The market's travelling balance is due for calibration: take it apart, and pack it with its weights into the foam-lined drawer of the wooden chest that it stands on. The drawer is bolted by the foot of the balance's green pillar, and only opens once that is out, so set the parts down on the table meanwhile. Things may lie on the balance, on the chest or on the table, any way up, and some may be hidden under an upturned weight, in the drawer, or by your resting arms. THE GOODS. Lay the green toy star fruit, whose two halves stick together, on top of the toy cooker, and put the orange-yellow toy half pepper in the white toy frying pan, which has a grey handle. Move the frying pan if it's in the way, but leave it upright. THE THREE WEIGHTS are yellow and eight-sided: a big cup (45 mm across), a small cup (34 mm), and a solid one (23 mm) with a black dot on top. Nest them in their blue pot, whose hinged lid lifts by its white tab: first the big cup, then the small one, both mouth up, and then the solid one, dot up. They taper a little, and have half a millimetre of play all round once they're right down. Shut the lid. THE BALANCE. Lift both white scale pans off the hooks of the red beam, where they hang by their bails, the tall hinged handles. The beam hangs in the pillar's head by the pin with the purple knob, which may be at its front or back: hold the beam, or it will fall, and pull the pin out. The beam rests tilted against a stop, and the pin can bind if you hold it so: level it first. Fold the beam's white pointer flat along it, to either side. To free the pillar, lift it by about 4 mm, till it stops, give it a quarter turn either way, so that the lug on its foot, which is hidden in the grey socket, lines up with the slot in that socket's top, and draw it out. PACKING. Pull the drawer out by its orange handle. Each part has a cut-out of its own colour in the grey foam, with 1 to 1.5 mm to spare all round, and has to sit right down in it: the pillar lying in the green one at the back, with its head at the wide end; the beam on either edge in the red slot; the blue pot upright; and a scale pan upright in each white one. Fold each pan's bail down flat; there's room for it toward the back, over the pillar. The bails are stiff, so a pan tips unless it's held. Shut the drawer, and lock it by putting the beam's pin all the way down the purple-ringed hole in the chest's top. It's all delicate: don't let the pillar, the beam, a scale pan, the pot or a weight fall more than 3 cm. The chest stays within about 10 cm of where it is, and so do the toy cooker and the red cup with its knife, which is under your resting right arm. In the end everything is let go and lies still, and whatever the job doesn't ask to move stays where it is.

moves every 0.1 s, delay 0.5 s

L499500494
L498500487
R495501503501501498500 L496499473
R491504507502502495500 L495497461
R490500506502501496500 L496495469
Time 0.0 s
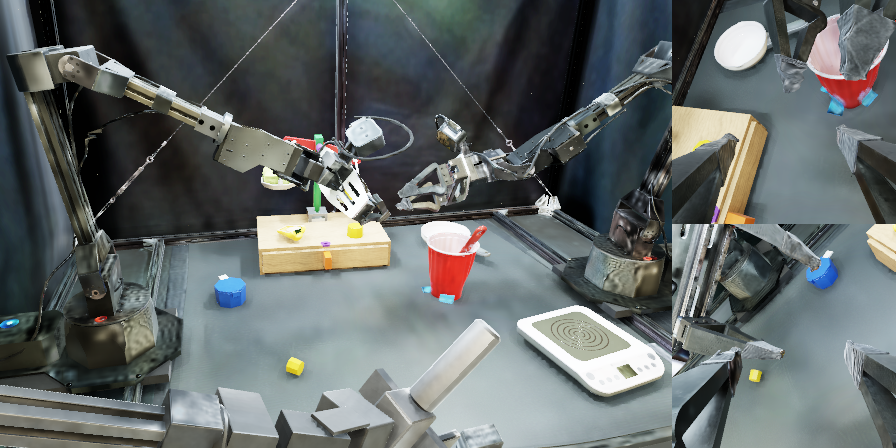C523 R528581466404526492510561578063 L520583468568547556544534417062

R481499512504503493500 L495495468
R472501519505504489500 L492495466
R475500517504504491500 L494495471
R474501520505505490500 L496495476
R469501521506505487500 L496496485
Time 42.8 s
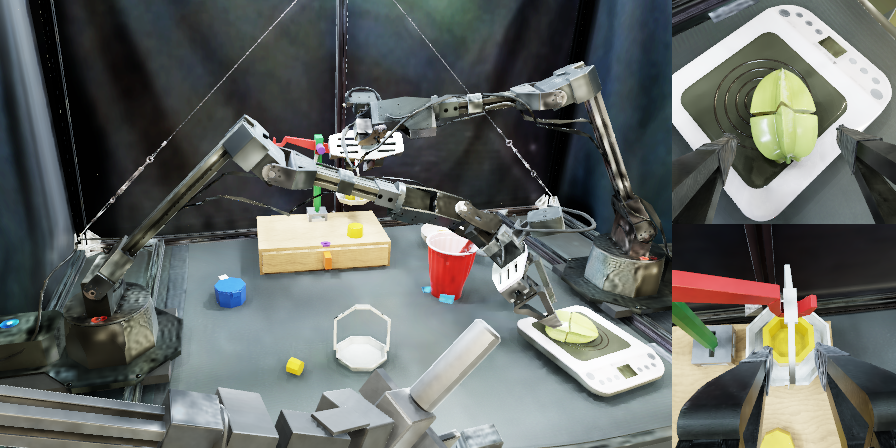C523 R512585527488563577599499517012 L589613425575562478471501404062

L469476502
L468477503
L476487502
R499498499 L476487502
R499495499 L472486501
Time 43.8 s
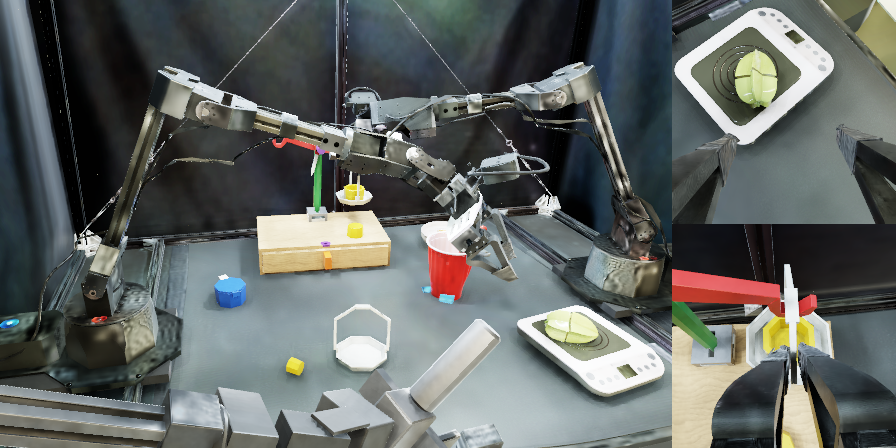C523 R512585527488563577599499516003 L567590424575562477470502405062

R500481501 L477492501
R503480502 L477493501499499502500
R505478502 L473493501
R507475502 L470489502
R514472504501500503498 L475490502499499501500
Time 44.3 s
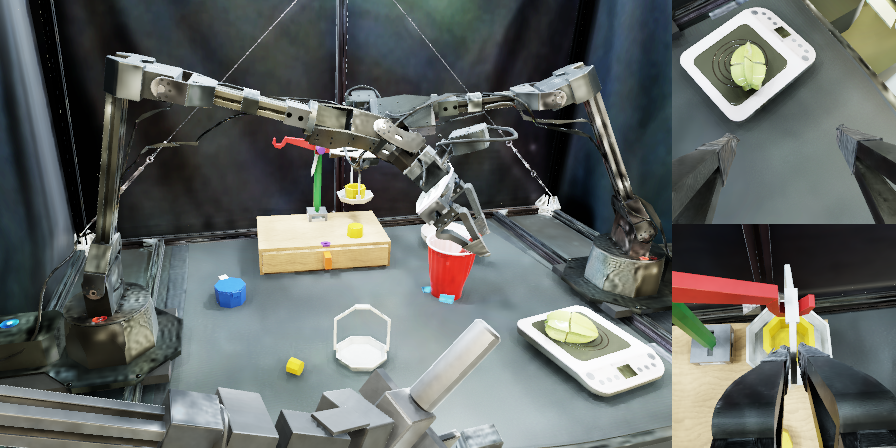C523 R513584527489564576599498516003 L555579423576561477470502405062

R521473505501500503498 L479497502
R527479500501497503498 L489504502
R529483495501494504498 L496510502499500503500
R526486482501490505498 L501514502499500504500
R521488471501486506498 L502514502499500504500
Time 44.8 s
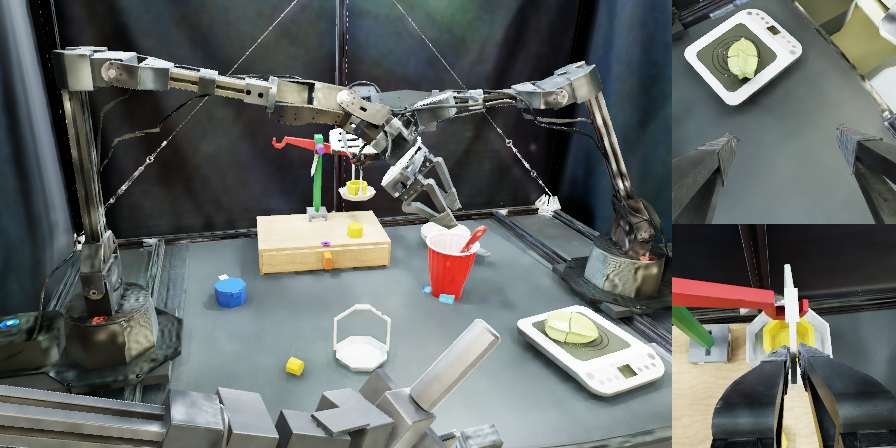C523 R514581526489564576599497516003 L543569423577560478470502405062

R515491467501486505498 L502514502499499504500
R510494461501485505498 L503513502499499503500
R510496460501484506498 L503512502499499503500
R510497457501484506498 L503512501
R506496470501488504498 L502508501
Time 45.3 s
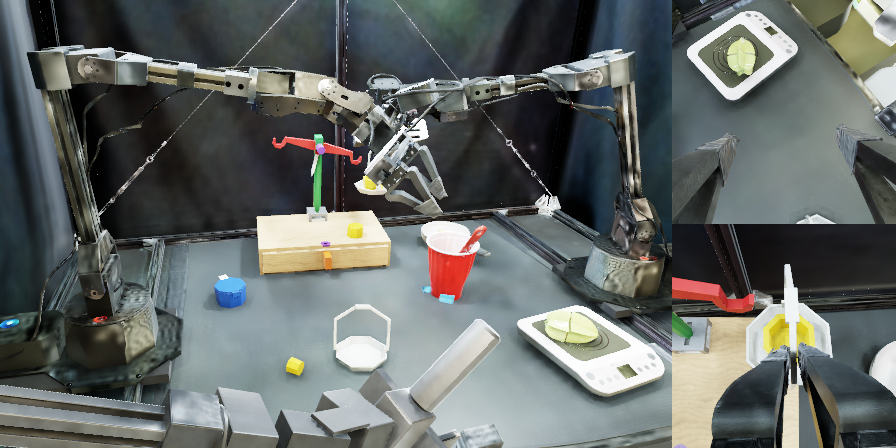C523 R525578523481564574597500525003 L539567423577559477470502405062

R505498470500488503498 L501503501
R506499467500487504498
R507500460500485505498
R504499466500488504498
R505501467500489504498
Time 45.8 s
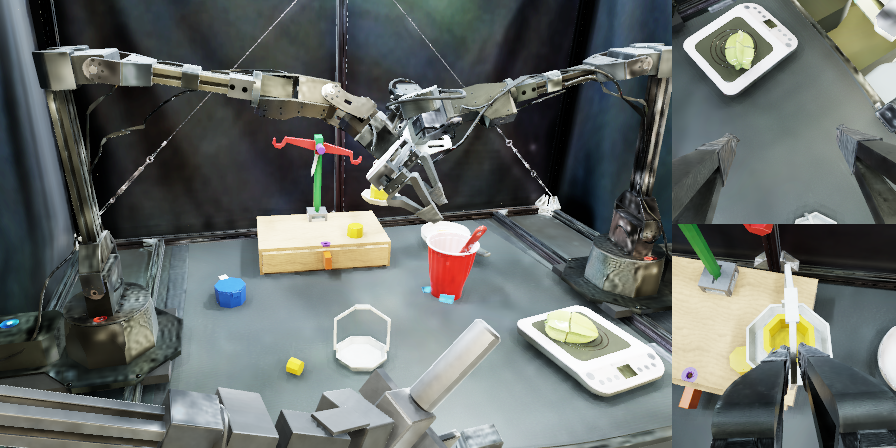C523 R529579506462562568589506545003 L540570423576561477471501404062

R506502466500488504498
R507503460500485504498
R505501467500488503498
R506503467500488502498
R508504466500488502498
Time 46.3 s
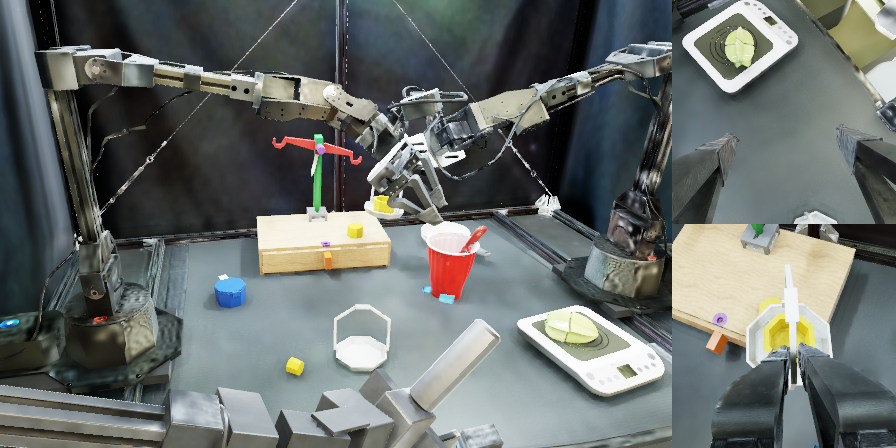C523 R531580493449561560581510558003 L540570423576562477471501404062

R510506459500486502498
R507503468500489502498
R510506469501490501498
R513508469501490500498 L501498500
R516510463501488500498
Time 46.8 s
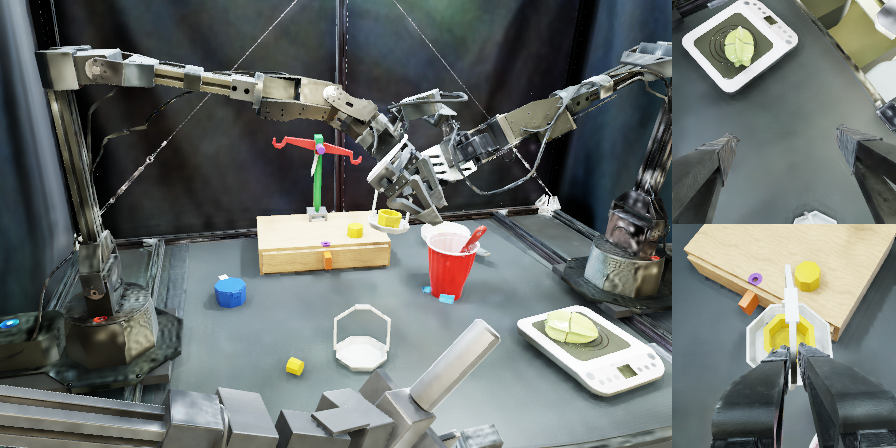C523 R534583478437560550569513571003 L540570423575562477471500404062

R512507470501490500498
R514509473501491499498
R518512472502491498498
R522515468503489498498
R517511474502491499498
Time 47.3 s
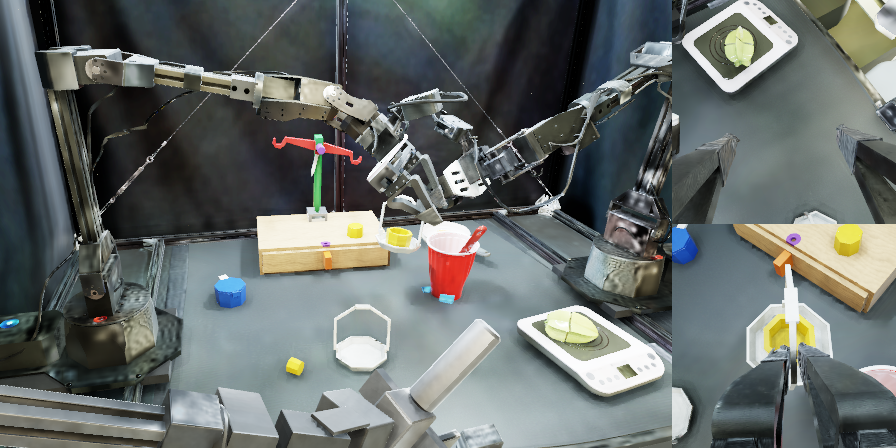C523 R538586464430559539557514581003 L540570423576562477471501404062

R519513477503492498498
R522516479504492497498
R526520475505491496498
R520516480504493497498
R518519484504493497498
